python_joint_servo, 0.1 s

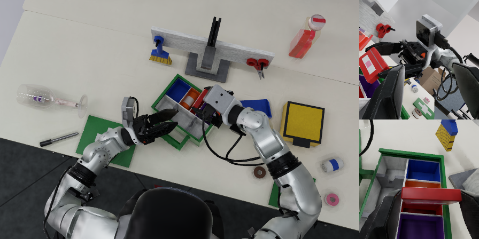R joints -65 -45 50 5 48 28 29, 352 11 108, 33 80 -50, 94 -33 8, 54. L joints -10 40 -14 -8 -83 14 -43, 274 64 154, 48 -81 35, -72 -14 68, 49. Camera 74 -2 940, 25 6 -97, 24 -97 0
right.servo_j([-1.128, -0.778, 0.865, 0.092, 0.832, 0.496, 0.514])
right.gripper.move(0.054)
left.servo_j([-0.181, 0.703, -0.236, -0.134, -1.448, 0.236, -0.755])
left.gripper.move(0.049)

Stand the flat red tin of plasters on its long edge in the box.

right.servo_j([-1.127, -0.778, 0.859, 0.086, 0.842, 0.491, 0.512])
right.gripper.move(0.013)
left.gripper.move(0.048)
